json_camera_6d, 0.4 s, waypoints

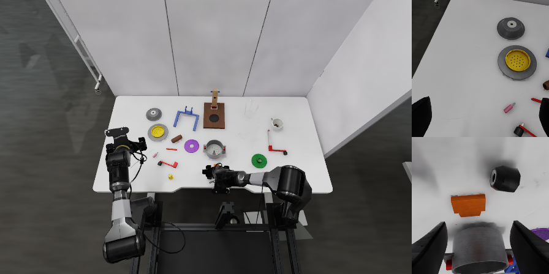R 49 161 1025, -8 1 100, -100 -5 -8, 59. L -323 27 885, -19 -22 96, 97 -20 14, 99. Camera 1043, 1 -47 -88
{"right": {"position": [0.049, 0.161, 1.025], "rotation": [-0.046, 0.999, -0.012, -0.996, -0.047, -0.081], "gripper": 0.059}, "left": {"position": [-0.323, 0.027, 0.885], "rotation": [-0.162, -0.953, -0.255, 0.969, -0.202, 0.141], "gripper": 0.099}}

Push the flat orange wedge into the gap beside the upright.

{"right": {"position": [0.061, 0.164, 1.047], "rotation": [0.015, 1.000, 0.012, -1.000, 0.015, -0.016], "gripper": 0.060}, "left": {"position": [-0.324, 0.027, 0.885], "rotation": [-0.163, -0.953, -0.255, 0.969, -0.204, 0.141], "gripper": 0.099}}
